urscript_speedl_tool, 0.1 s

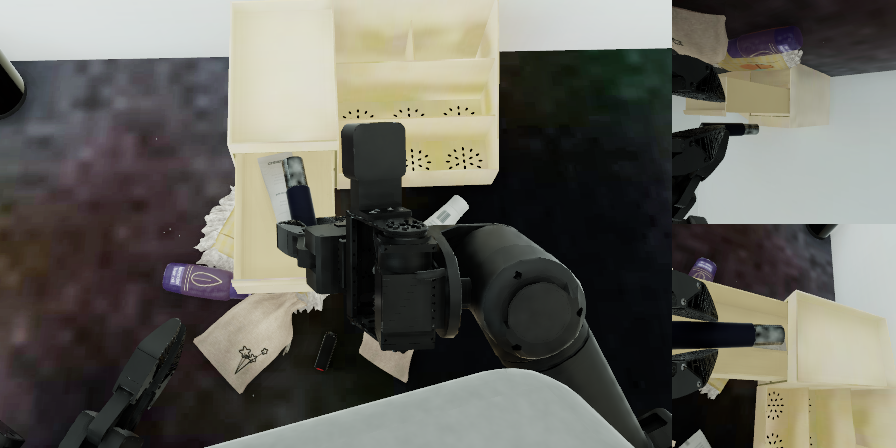R -33 727 260, -34 80 50, 94 28 20, 28. L -180 766 149, 48 1 88, 0 -100 1, 23. Camera 883, 0 94 34, 100 0 0

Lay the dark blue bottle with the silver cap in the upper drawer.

speedl(in_tool([-0.030, -0.072, 0.119, 0.17, -0.09, -0.05]), a=5) # right
rq_move(227) # right
speedl(in_tool([0.000, 0.000, 0.000, 0.00, 0.00, 0.00]), a=5) # left
rq_move(189) # left
